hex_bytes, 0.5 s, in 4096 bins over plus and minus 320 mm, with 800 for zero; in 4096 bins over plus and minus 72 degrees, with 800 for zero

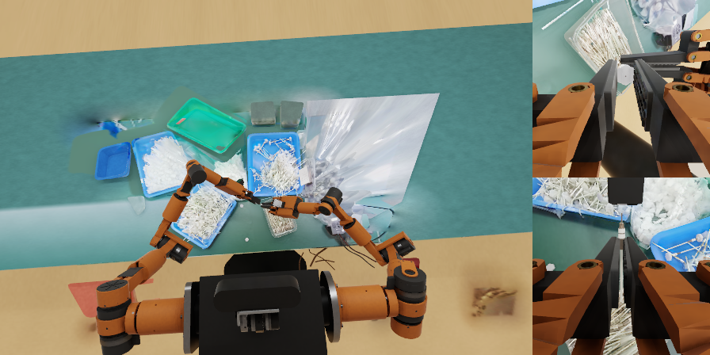R -23 1285 295, -67 71 21, 30 0 96, 3. L -64 1257 310, 67 71 -22, 68 -70 -21, 13. Camera 1447, -1 95 31, 100 1 0

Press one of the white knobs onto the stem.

800800800800800800FFF80880781E800800800EAF
